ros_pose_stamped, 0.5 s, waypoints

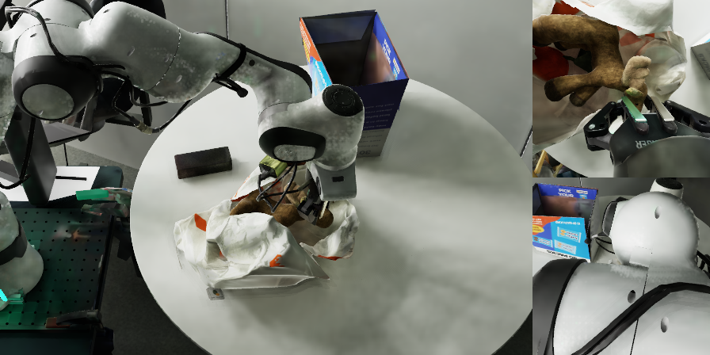R 638 88 73, -4 9 -99, 59 81 5, 39. Camera 548 -777 1179, -1 65 -76, 100 3 1
pose: {position: {x: 0.6385, y: 0.0876, z: 0.0733}, orientation: {x: -0.308, y: -0.950, z: -0.039, w: 0.032}}
gripper: {position: 0.0386}

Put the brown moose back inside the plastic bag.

pose: {position: {x: 0.6405, y: 0.0878, z: 0.0724}, orientation: {x: -0.308, y: -0.950, z: -0.038, w: 0.032}}
gripper: {position: 0.0578}
